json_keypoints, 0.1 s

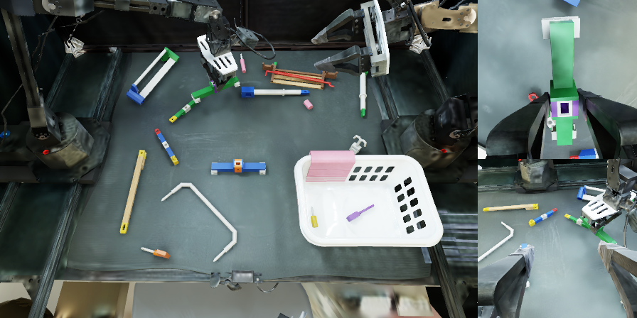R 46 -144 302, 7 94 -33, 100 -7 2, 59. L 184 79 79, 0 1 -100, -87 -49 -1, 24. Camera -399 -5 674, 50 2 -87, 1 -100 -2
{"right": {"points": [37.1, -256.5, 341.8, 6.1, -140.8, 301.6, 85.2, -146.3, 303.2]}, "left": {"points": [184.2, 77.7, 198.6, 165.0, 68.5, 78.5, 203.1, 90.1, 78.8]}}

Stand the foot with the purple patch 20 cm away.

{"right": {"points": [37.1, -256.5, 341.9, 6.2, -140.8, 301.6, 85.1, -146.2, 303.3]}, "left": {"points": [171.8, 50.6, 196.6, 163.0, 48.0, 76.5, 181.9, 54.4, 76.6]}}
